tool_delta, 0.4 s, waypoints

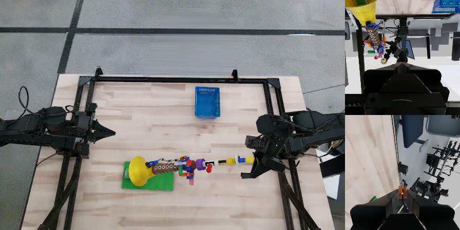R 275 832 161, -47 53 -70, -6 -81 -58, 12. L -209 796 294, 97 23 -2, 2 0 100, 0. Camera 1045, 0 91 42, 100 0 0

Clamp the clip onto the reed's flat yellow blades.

R517551460478508526494 L500500500501500500500
